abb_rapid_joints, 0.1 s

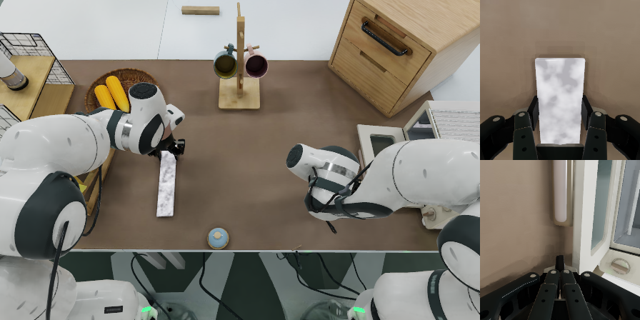R joints -14 1 41 -148 -42 110 62, 337 -377 23, -7 -76 -65, -3 -65 76, 0. L joints 1 5 -16 -136 4 141 -18, 489 279 10, 0 0 -100, 4 -100 0, 52. Camera -42 42 949, 48 -1 -88, -1 -100 1
T_ROB_R: MoveAbsJ [-13.5,0.6,40.7,-148.4,-41.5,109.9,61.8], vmax, fine, tool0;
T_ROB_R: g_MoveTo 0.0;
T_ROB_L: MoveAbsJ [1.4,5.2,-16.2,-136.4,4.0,140.7,-18.4], vmax, fine, tool0;
T_ROB_L: g_MoveTo 52.3;

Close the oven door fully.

T_ROB_R: MoveAbsJ [-14.0,-1.7,40.2,-151.0,-43.6,112.5,61.4], vmax, fine, tool0;
T_ROB_L: MoveAbsJ [1.3,5.5,-16.2,-135.9,4.2,140.4,-18.8], vmax, fine, tool0;
T_ROB_L: g_MoveTo 12.3;
